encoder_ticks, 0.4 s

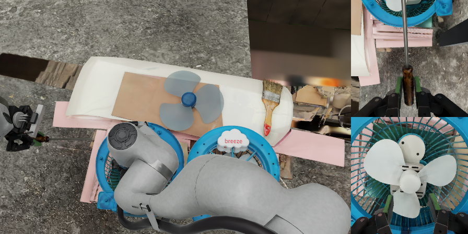R joints 21 19 29 -126 -18 142 53, 364 143 145, 4 -1 -100, 20 -98 2, 59. L joints 17 -15 12 -140 -14 117 128, 383 431 284, 0 -30 -95, -100 0 0, 19. Camera 78 -7 1261, 39 5 -92, 12 -99 0
2288,2262,2372,616,1844,3665,2651,59,2241,1883,2186,453,1885,3376,3504,19

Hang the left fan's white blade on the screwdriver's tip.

2300,2299,2354,616,1817,3696,2669,59,2241,1883,2186,453,1885,3376,3504,0
